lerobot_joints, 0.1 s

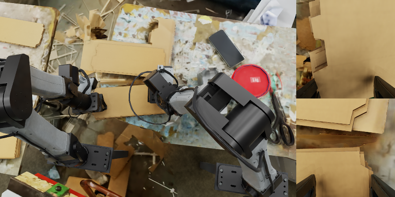R joints 52 127 56 8 7 43, 278 47 45, 37 27 -89, 17 -96 -22, 60. L joints 15 106 24 -11 13 4, 180 278 48, 1 -24 -97, 20 -95 23, 61. Camera 51 -1 868, 22 10 -97, 14 -99 -7
{"right_j1.pos": 51.7, "right_j2.pos": 127.2, "right_j3.pos": 55.8, "right_j4.pos": 7.7, "right_j5.pos": 7.2, "right_j6.pos": 42.6, "right_grip.pos": 61, "left_j1.pos": 14.8, "left_j2.pos": 105.7, "left_j3.pos": 24.4, "left_j4.pos": -11.5, "left_j5.pos": 13.3, "left_j6.pos": 3.7, "left_grip.pos": 62}

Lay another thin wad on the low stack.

{"right_j1.pos": 53.1, "right_j2.pos": 126.2, "right_j3.pos": 55.5, "right_j4.pos": 11.8, "right_j5.pos": 6.0, "right_j6.pos": 43.6, "right_grip.pos": 61, "left_j1.pos": 15.0, "left_j2.pos": 106.3, "left_j3.pos": 24.4, "left_j4.pos": -9.4, "left_j5.pos": 15.1, "left_j6.pos": 4.0, "left_grip.pos": 61}
